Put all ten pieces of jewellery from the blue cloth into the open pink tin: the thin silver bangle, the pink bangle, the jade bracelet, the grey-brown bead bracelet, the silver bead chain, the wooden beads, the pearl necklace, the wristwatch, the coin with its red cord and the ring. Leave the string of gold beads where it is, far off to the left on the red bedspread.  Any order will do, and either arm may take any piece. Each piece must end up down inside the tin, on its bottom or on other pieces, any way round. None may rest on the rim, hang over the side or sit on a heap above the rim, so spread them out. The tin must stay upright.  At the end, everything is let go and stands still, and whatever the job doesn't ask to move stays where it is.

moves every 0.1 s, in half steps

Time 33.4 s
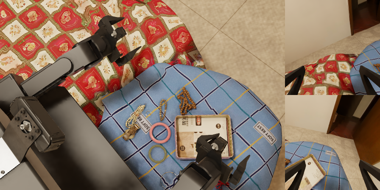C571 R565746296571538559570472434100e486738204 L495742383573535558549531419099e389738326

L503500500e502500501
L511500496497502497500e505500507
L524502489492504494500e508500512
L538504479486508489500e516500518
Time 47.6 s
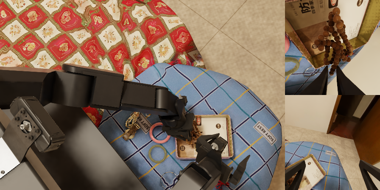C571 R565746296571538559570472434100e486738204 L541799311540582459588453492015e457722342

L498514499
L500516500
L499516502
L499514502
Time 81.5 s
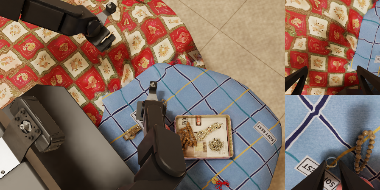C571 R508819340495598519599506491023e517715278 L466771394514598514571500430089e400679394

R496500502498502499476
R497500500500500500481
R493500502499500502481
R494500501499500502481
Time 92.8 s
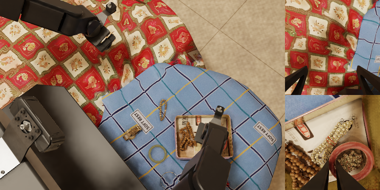C571 R560815314504599511593500464012e537707264 L466771394514598514571500430089e400679394

R505500497
R504500498
hold
R503500500498500499514
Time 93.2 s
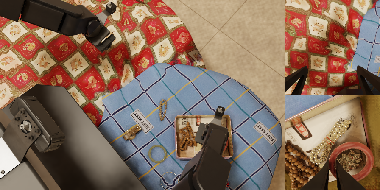C571 R560815314504599510593500464012e537707264 L466771394514598514571500430089e400679394

R500500500500500500511
R500500500500500500509
hold
hold
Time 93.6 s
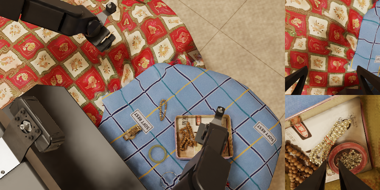C571 R560815314505599510593499464022e537707263 L466771394514598514571500430089e400679394

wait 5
R501464496500498500500
R502430488500496500500
R475406464502478504500
R464394448500468503500
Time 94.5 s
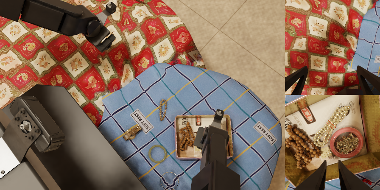C571 R557805306503600506595500468022e545703250 L466771394514598514571500430089e400679394

R425428427498454506505
R396464409497446510505
R395512398494448511500
R407542395491454508500
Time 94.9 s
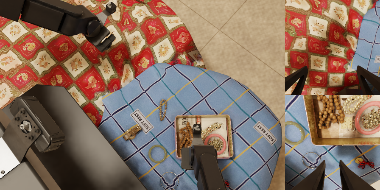C571 R541801290496600503600504501026e552698234 L466771394514598514571500430089e400679394

R426564413489466507500
R443564437492476507500
R483536471497490500500
R504516488
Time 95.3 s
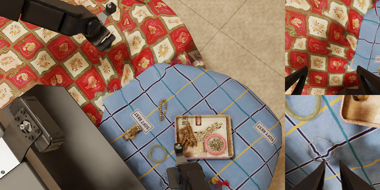C571 R532810278492600498599508515026e549702232 L466771394514598514571500430089e400679394

R503502503
R503502503
R503500503
R503502503
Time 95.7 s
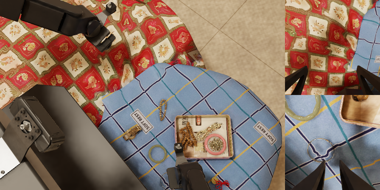C571 R532810278493600498599508515026e549702232 L466771394514598514571500430089e400679394

hold
hold
hold
hold
R502510501
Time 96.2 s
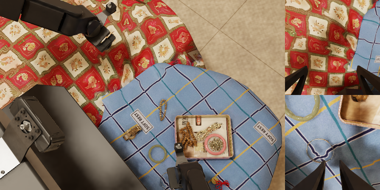C571 R532810279493600499599507515026e549702233 L466771394514598514571500430089e400679394

R502518501
R502530501
R500538500
R501536496
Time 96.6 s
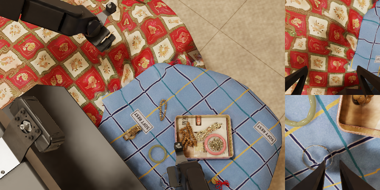C571 R532816280493600500599507515026e547705235 L466771394514598514571500430089e400679394

R501530493
R502520491
R501512493
R499506494498500499495
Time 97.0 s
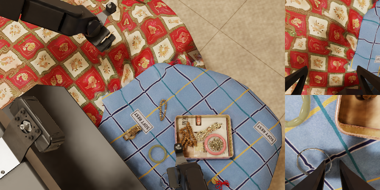C571 R533819280493600499599507515025e545707237 L466771394514598514571500430089e400679394

R498502496497498500495
R495502496
hold
hold
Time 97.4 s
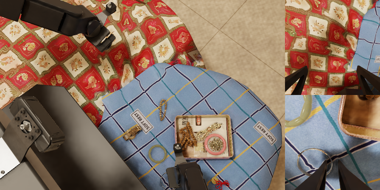C571 R532819280493600498599507515021e545707238 L466771394514598514571500430089e400679394

hold
R500500497500500500480
R501500498500500500480
R501500498500500500493
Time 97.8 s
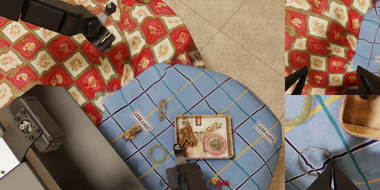C571 R532819280493600498599507516002e545707237 L466771394514598514571500430089e400679394

hold
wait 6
R515462507501512498499
R532424515503522497499
R553398543508538499499
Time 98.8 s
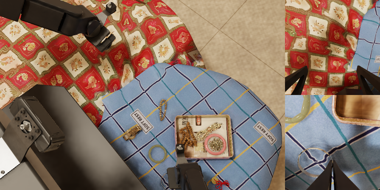C571 R532815278494600496599507508002e547705234 L466771394514598514571500430089e400679394

R585388573511554493499
R597428596514564488499
R592472599516570490499
R595506589510574490499
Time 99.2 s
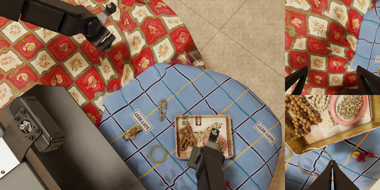C571 R553802293502600504591500458002e549701235 L466771394514598514571500430089e400679394

R592516587509572492499
R581524565505562494499
R575528547502556494499
R552528524501538496499
